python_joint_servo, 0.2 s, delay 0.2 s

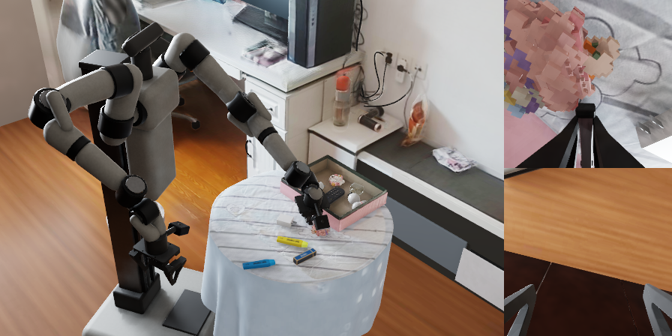R joints -75 102 -90 -109 3 8 -58, 247 -453 179, -1 0 -100, 98 -22 -1, 89. L joints -50 -11 -54 -35 -23 70 -65, 502 83 21, -14 18 -97, -81 -59 1, 12. Camera 846 -1387 1249, -29 77 -56, 94 35 0
right.servo_j([-1.310, 1.777, -1.567, -1.901, 0.060, 0.131, -1.015])
right.gripper.move(0.089)
left.servo_j([-0.867, -0.191, -0.949, -0.607, -0.399, 1.217, -1.131])
left.gripper.move(0.012)

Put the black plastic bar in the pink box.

left.servo_j([-1.033, -0.055, -1.126, -0.841, -0.204, 1.356, -1.234])
left.gripper.move(0.001)
